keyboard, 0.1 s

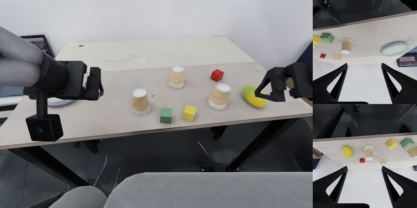R 291 223 254, -6 84 55, -100 -4 -6, 89. L -179 218 255, 3 83 56, -100 1 4, 89. Base. Camera 406, 0 72 70, 100 0 0

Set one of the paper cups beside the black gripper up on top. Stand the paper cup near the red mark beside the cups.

B 5 0 -0.1
